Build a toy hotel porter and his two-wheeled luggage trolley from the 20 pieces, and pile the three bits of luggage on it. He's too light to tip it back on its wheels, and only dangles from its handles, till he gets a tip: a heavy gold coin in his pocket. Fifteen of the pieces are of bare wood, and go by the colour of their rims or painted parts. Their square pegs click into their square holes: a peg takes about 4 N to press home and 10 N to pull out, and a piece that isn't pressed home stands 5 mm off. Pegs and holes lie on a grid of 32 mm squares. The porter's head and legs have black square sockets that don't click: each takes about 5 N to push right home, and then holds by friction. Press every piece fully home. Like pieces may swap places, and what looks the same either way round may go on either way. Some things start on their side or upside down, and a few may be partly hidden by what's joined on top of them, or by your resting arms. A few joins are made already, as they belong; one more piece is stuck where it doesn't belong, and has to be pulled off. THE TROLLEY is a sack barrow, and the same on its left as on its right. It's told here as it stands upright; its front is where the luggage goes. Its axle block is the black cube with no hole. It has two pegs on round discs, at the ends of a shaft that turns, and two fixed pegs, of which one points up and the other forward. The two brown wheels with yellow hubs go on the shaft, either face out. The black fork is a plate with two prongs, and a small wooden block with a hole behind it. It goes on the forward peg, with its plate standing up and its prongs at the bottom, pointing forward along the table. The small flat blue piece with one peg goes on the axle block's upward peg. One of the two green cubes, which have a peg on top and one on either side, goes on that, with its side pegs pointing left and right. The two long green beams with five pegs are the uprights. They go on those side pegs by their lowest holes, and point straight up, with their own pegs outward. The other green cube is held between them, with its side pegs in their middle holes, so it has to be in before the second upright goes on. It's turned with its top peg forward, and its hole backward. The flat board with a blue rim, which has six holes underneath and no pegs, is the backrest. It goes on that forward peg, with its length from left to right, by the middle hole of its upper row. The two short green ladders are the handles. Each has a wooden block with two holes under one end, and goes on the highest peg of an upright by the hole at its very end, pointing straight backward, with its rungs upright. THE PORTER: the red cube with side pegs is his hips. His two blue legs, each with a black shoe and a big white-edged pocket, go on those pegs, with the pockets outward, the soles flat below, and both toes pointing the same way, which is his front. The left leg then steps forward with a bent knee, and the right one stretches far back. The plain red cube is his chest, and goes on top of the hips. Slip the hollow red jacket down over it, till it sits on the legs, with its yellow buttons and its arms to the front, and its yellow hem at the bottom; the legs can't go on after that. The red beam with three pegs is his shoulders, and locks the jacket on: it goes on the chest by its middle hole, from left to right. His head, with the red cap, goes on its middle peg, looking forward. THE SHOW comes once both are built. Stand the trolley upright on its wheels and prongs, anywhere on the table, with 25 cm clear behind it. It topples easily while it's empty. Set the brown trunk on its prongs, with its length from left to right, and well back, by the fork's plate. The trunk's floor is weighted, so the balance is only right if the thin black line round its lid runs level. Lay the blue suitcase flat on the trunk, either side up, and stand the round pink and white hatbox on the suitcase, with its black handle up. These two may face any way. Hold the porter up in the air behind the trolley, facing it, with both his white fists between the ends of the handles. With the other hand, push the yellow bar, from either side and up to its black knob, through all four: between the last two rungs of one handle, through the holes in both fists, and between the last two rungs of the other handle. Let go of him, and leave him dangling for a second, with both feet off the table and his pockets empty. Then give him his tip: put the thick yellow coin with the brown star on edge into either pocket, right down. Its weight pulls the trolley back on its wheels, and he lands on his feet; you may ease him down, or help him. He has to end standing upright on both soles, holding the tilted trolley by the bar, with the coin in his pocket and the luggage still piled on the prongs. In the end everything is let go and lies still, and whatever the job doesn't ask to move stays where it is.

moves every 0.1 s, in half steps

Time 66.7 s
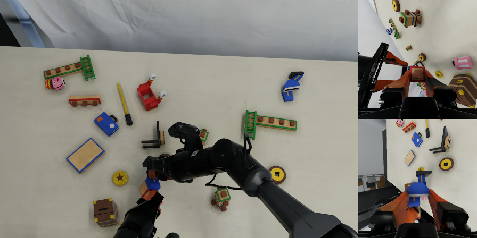C562 R487704319435575510576563518049 L484708305529559575445575462031

R500506500 L496506498
R500504500 L498506500
R500504500 L498506500
R502504500 L498504498
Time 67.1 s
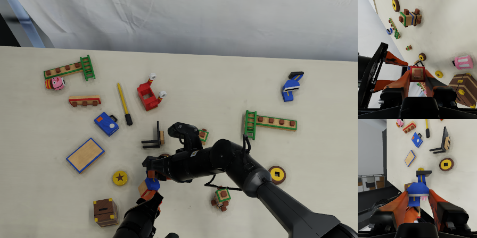C562 R487704319435575510576563518049 L484708305529559576445575463031

R502504500 L498504498
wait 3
R500502498498500500516
R500502498498500500516
R500502498500500500513
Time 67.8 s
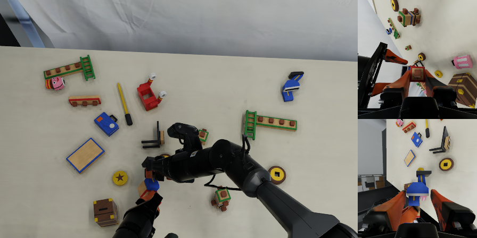C562 R487705319435576510576562519062 L483709305528559575445574462031

hold
hold
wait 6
R512484501
R526470501
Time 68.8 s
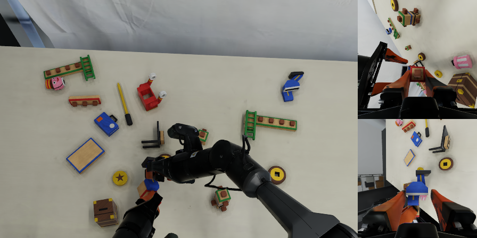C562 R487704319436576511576562519063 L483709305528559575445574462031

R537472524504502498500
R547480550510504495500
R541488556512504495500
R540494566514504493500
